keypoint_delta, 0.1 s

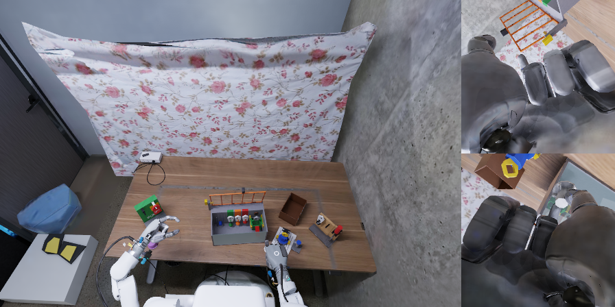R 164 1192 399, 3 88 47, -13 47 -87, 14, tips -48 -149 231, -47 -170 231, -22 -137 133, -3 -139 130, 16 -145 125. L -259 1030 450, 97 25 7, -12 19 97, 40, tips -78 138 222, -77 188 222, -35 144 124, -15 144 123, 4 153 118. Camera 1332, -1 76 65, 100 2 0

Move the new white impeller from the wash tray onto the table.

R470496501492506487498493512i500500500m500500500 L500500500499501504501499495t500501500i500499500m500500500
